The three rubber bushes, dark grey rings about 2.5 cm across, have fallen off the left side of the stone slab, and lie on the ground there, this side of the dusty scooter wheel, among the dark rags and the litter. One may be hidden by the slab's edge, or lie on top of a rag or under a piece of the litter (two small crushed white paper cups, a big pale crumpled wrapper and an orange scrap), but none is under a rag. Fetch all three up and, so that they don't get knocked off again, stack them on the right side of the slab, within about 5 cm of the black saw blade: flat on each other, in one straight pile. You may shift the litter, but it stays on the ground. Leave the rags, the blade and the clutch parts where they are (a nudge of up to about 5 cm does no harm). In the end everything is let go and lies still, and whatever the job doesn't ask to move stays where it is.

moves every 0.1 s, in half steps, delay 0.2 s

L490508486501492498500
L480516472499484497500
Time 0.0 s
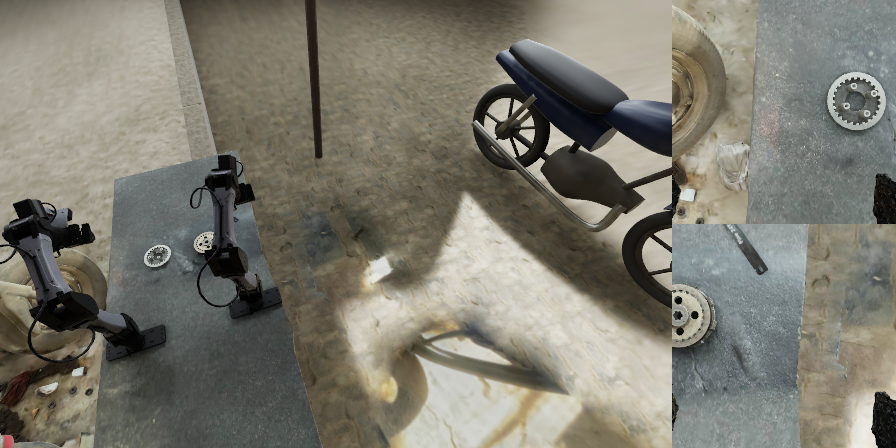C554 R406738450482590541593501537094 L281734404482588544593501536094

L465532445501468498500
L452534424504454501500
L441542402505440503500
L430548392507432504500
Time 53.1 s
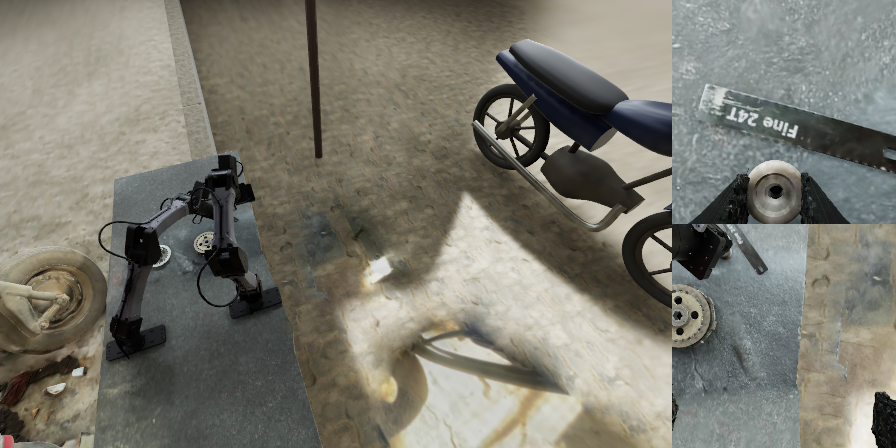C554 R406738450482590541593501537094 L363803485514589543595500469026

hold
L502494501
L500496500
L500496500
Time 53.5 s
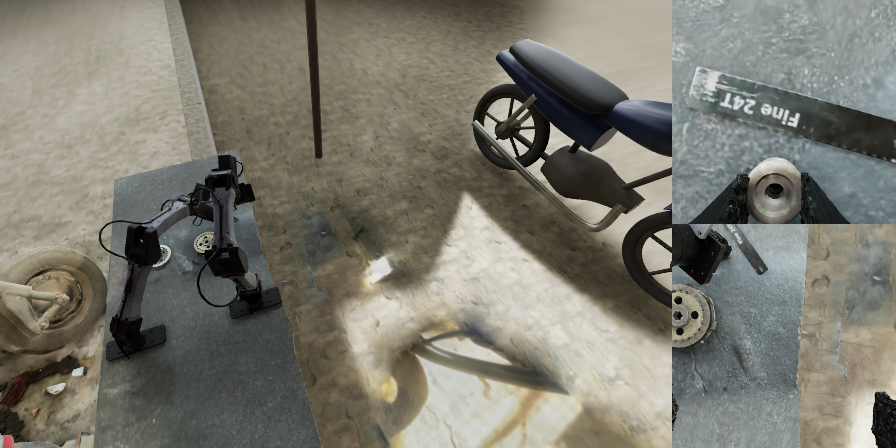C554 R406738450482590541593501537094 L363803485514589543595500469026

L500496500
L500496500
L500496500
L500496500
L500496500
L500496500
L500496500500500500518
L500496500500500500518
L500496500500500500511
hold
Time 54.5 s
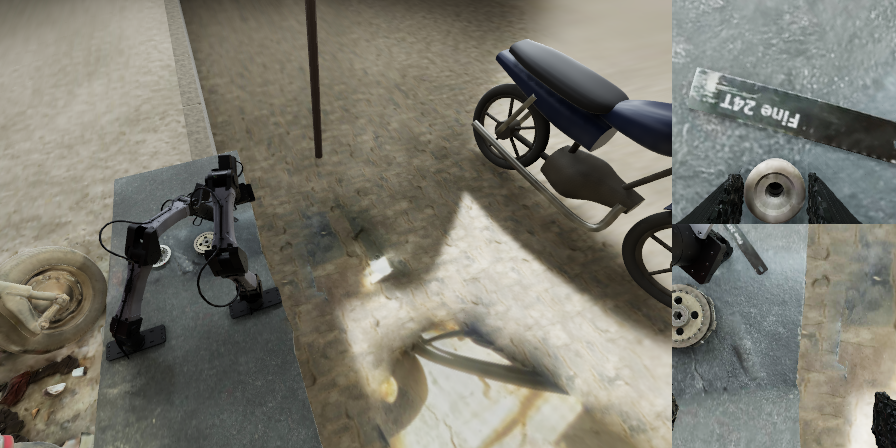C554 R406738450482590541593501537094 L363803485514589543595500469043

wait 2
L500480500
L501462498
L496428488
L493402478
L487386462500500500505
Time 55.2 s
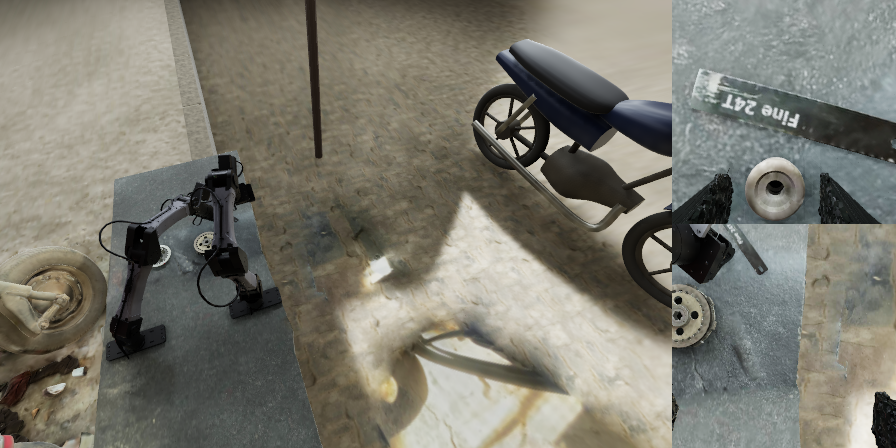C554 R406738450482590541593501537094 L363801485514589543595500469044

L487364455503500499505
L488370461
L490396464
L492440473
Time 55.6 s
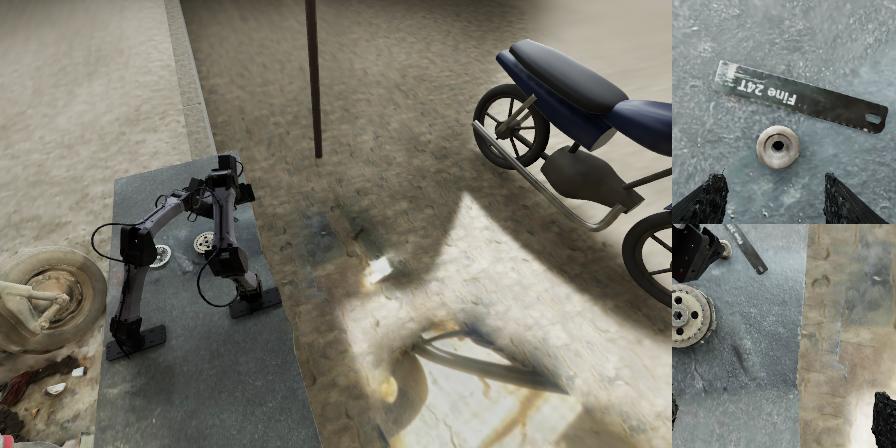C554 R406738450482590541593501537094 L362788481514589543595500470048

L495468479
L497476483
L498474489
L500474490
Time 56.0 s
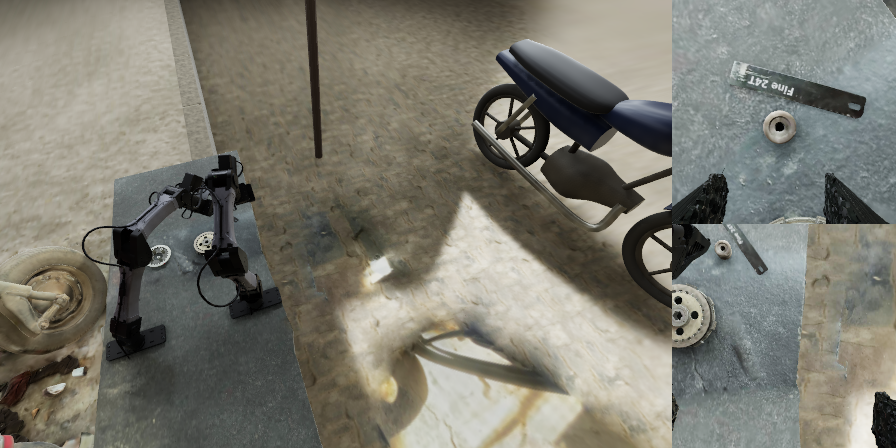C554 R406738450482590541593501537094 L361783479514590542595500470048

L498472492
L499472494
L501474496
L503478499
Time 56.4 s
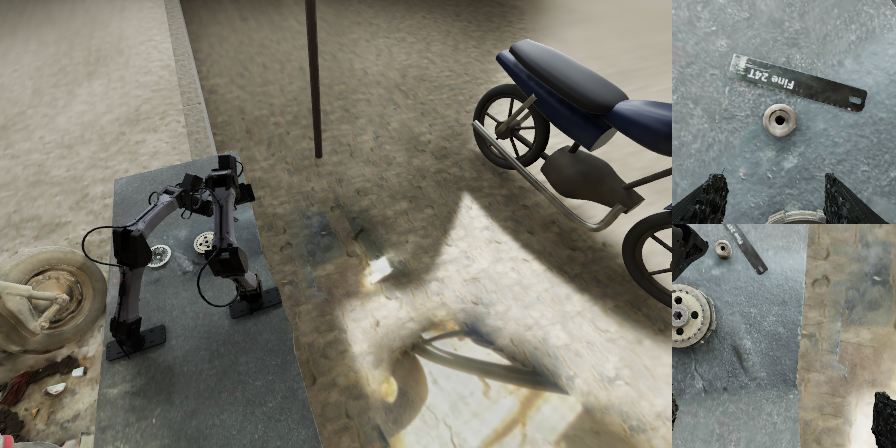C554 R406738450482590541593501537094 L361783477513590541595500470048

L502486501
L502496501
hold
hold
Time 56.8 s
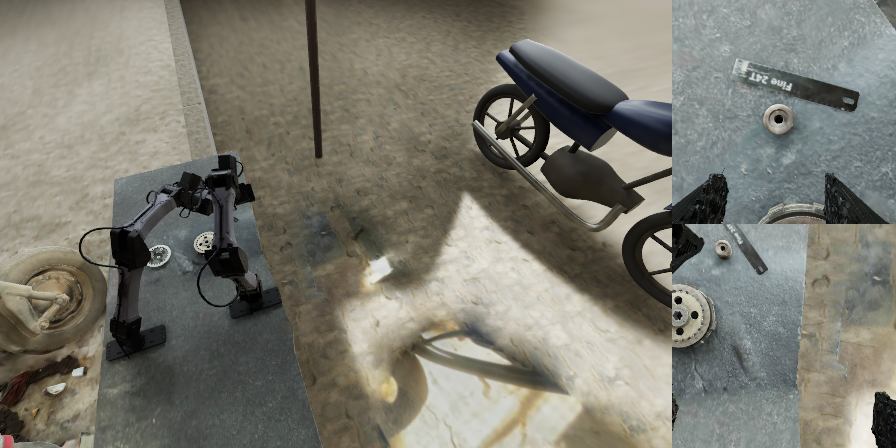C554 R406738450482590541593501537094 L361780477514589543595500469048

hold
hold
hold
hold
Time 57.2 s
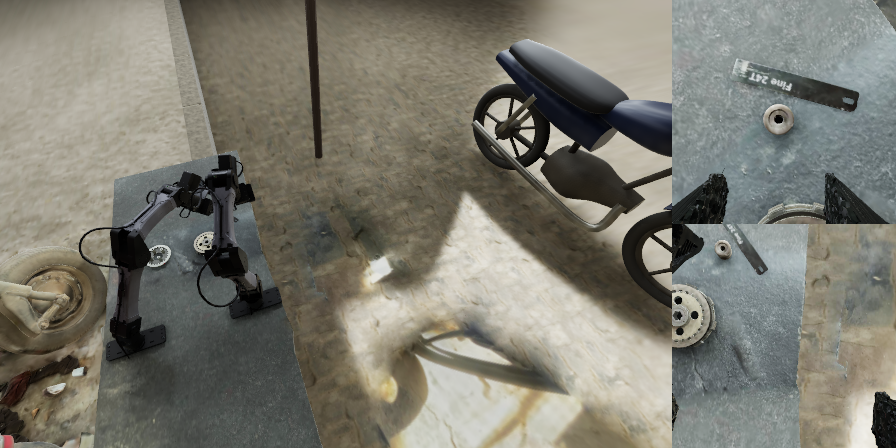C554 R406738450482590541593501537094 L361780477514589543595500469048

hold
hold
hold
hold
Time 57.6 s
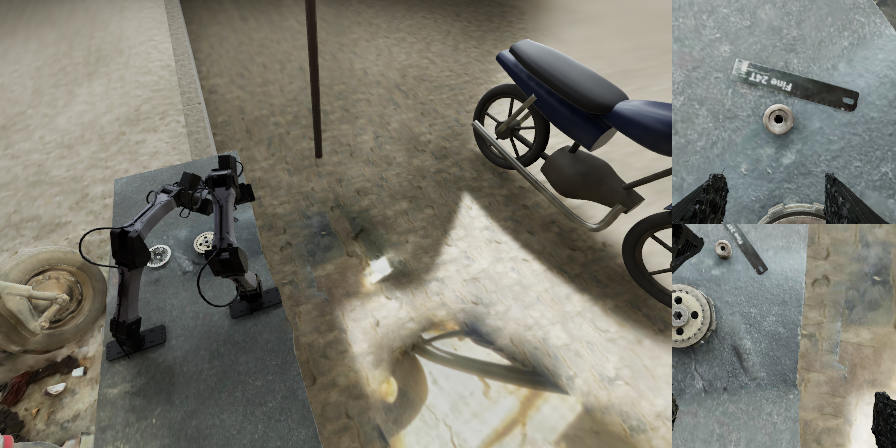C554 R406738450482590541593501537094 L361780477514589543595500469048

hold
hold
hold
hold
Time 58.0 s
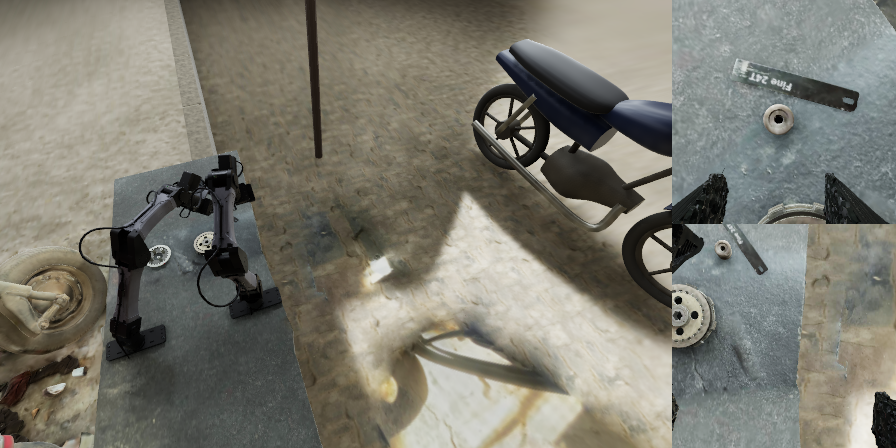C554 R406738450482590541593501537094 L361780477514589543595500469048

done
